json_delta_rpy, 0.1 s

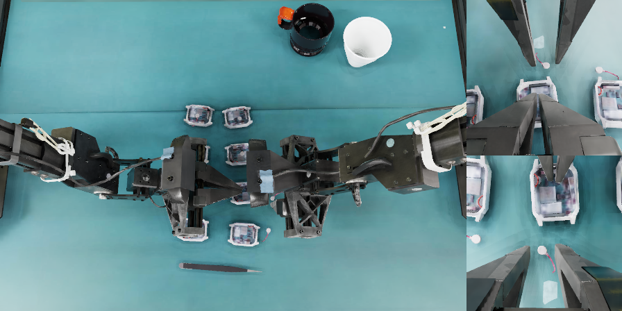R -6 -73 18, 0 43 -90, 100 1 0, 16. L 1 -7 33, -1 -91 -43, -100 1 -1, 0. Camera -161 -9 783, 28 1 -96, 0 -100 -1

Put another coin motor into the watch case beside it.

{"right": {"position": {"x": -0.3, "y": -0.2, "z": -0.6}, "grip": 0.25}, "left": {"position": {"x": 0.0, "y": 0.5, "z": -2.9}}}
